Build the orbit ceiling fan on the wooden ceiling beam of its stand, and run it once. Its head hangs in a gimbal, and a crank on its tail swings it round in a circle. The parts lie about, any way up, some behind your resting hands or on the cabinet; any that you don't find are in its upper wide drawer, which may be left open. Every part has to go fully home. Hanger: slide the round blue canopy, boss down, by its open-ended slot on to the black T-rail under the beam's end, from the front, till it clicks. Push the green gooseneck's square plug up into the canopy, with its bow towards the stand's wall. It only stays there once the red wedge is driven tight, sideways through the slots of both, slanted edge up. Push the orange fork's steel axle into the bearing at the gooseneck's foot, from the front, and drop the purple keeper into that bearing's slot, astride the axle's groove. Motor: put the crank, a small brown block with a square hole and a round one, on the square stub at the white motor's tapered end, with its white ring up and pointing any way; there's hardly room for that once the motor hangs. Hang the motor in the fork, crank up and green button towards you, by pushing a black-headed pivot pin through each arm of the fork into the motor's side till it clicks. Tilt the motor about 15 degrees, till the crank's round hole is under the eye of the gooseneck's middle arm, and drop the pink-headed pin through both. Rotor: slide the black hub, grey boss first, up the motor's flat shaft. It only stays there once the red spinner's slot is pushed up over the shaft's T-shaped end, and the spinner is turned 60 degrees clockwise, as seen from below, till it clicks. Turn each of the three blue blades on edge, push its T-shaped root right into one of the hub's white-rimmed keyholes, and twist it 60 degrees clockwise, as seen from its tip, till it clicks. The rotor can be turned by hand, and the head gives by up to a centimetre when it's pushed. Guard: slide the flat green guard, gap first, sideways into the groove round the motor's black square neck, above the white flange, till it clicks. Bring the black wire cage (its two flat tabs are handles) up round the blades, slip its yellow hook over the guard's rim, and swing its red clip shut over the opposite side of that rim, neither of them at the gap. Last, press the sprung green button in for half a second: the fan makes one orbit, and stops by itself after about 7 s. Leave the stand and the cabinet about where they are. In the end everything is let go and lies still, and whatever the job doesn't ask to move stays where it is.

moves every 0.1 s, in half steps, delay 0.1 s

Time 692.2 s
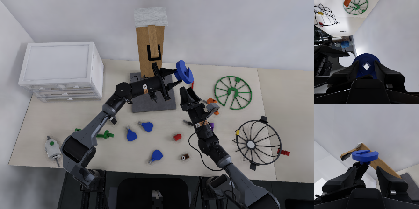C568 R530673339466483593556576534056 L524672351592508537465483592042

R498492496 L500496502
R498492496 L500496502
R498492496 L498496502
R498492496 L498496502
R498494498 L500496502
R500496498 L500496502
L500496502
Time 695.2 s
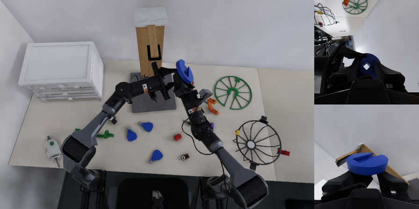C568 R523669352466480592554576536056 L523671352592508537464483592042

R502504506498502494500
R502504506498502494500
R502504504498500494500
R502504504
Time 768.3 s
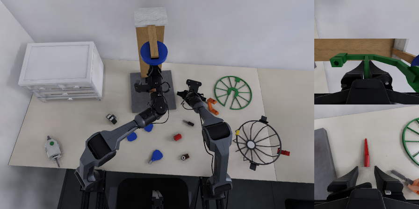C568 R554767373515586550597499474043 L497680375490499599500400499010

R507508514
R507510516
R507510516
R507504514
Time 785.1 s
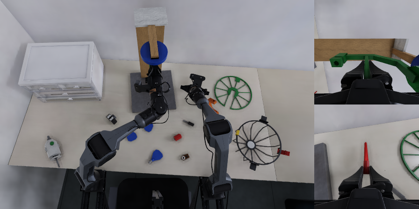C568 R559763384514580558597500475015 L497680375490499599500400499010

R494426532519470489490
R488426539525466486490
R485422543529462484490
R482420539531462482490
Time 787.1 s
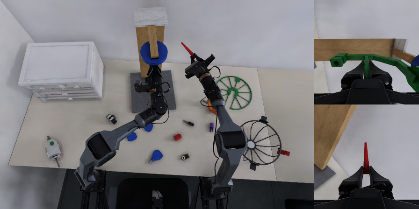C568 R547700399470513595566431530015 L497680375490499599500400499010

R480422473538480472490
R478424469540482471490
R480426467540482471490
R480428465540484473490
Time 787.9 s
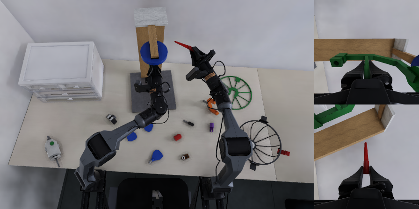C568 R541677390451485586535406503016 L496680375490499599500400499010

R481438449543488475490
R481440447543488475490
R481442445543490475490
R482444443543490477490
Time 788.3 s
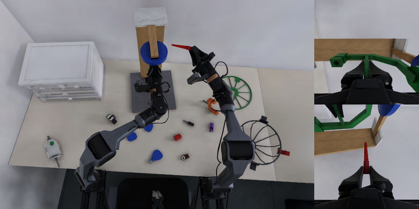C568 R538668383443474578523404485016 L496680375490499599500400499010

R482448441543490477490
R484450439545490477490
R484454437545492479490
R483464445535494484490
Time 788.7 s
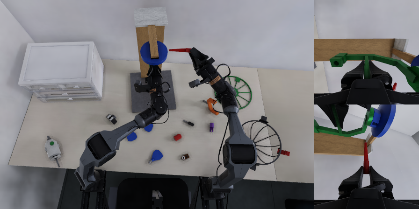C568 R534658372433464564510409459016 L496680375490499599500400499010

R483474459525496488490
R486482471518496493490
R489488479514498495490
R491494487508498500490
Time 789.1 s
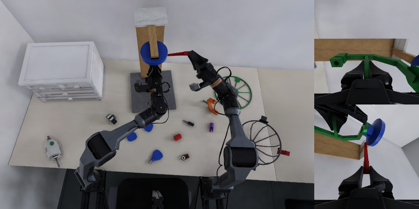C568 R532654367429461558506414449016 L496680375490499599500400499010

R489496491
R483496491
R482496493502498502490
R480496493
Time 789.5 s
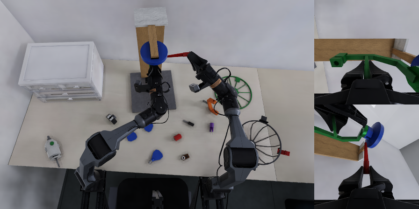C568 R530654365428460556504416446016 L496680375490499599500400499010

R484496495
R490496499
R496496500
hold
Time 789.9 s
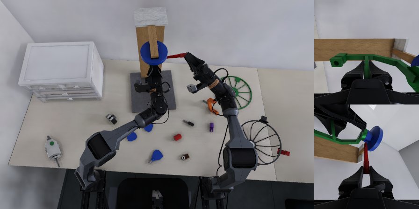C568 R528654364427460555505416445016 L496680375490499599500400499010

hold
hold
hold
hold
hold
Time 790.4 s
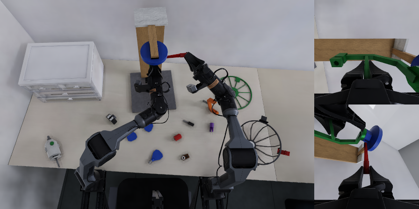C568 R528653364428459556506416446016 L496680375490499599500400499010

hold
hold
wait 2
R494498500502500500490
R490494501506500500490
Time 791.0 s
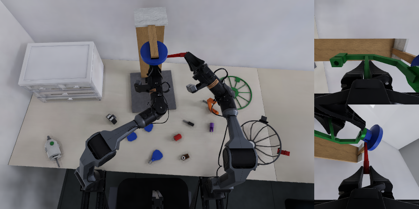C568 R528653365428459556506416446016 L496680375490499599500400499010

R486492499508498500490
R488492501506498500490
R492494502
R496498504
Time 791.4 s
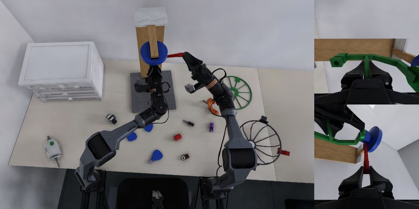C568 R526652364428458555505417444016 L496680375490499599500400499010

R498500506
R498500506
R498500504
R498500504
R498498504
R500500504
R500500504
R500500504
R500500504
R498500504
R498498504
hold
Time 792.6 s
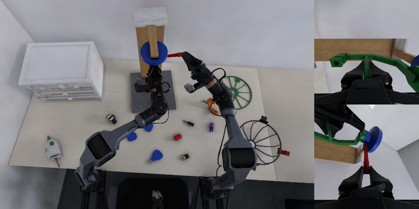C568 R526652364428458555505418444016 L496680375490499599500400499010

hold
R496500500
R492500500504500500490
R488500499
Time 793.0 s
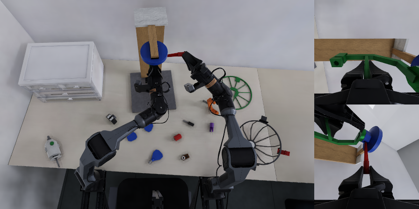C568 R526652365428458554506418443016 L496680375490499599500400499010

R488500499506500502490
R486498499
R484500499506498502490
R482500499506496500490
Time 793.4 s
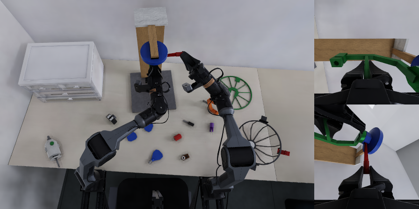C568 R524652365428456554506419441016 L496680375490499599500400499010

R478498499508496500490
R476498498508496500490
R476498498506496498490
R478498497
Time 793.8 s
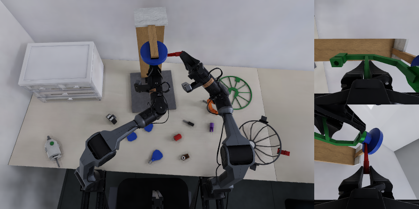C568 R523652365428454551507422438016 L496680375490499599500400499010

R480500497
R482502497
R484502499
R484502499
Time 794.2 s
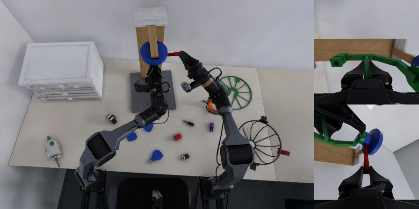C568 R523651365427453551507422438016 L496680375490499599500400499010

R484502499
R486502499
R486502499
R486502499
R486504499
R486504499
R488504499
R486504499
R486504499
R488504499
R488504497
R496504498496500500490
R502502500494502500490
R508504501492504500490
R514504501490506501490
R520504503488504501490
R526504502488504501490
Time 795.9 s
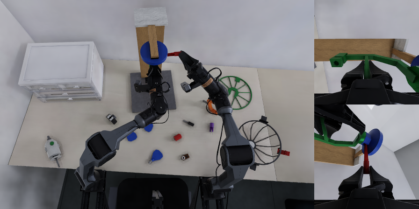C568 R523651364428455552506421439016 L496680375490499599500400499010

R526504502488502501490
R532506504488502501490
R536508504488500501490
R542510505490500501490
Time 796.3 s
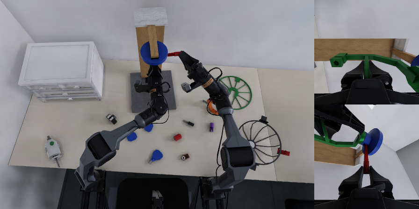C568 R523652364427457553506419442016 L497680375490499599500400499010

R542510505490500501490
R543508507492502500490
R543506507494504500490
R541504507496506500490
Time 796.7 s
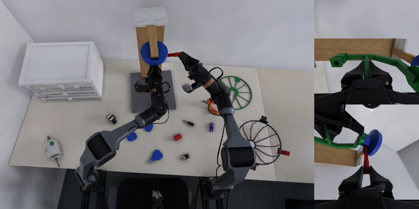C568 R523652364426459552507417444016 L497680375490499599500400499010

R541504509496506500490
R543504509496506502490
R543504509496506502490
R541504509496506502490
R541504509496506502490
R543504509496506502490
R541504509496506502490
R541504509496506502490
R541504509496506502490
R541504509496506502490
R541504509496506502490
R541504509496506502490
R500500500500500500490
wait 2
R506500502
R508502498500506502490
R510502493502510504490
R518504493502514506490
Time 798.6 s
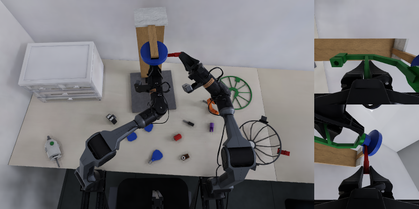C568 R523652364426458553506418443015 L497680375490499599500400499010

R526504494500514506490
R530502498496508502490
R534502504494504500490
R536502506492502500490
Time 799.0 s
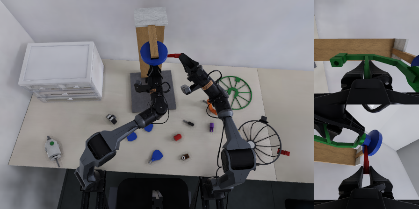C568 R523653363429456555506418443015 L497680375490499599500400499010

R541502509494502500490
R543502513494500498490
R547502519494500498490
R547504517494502500490
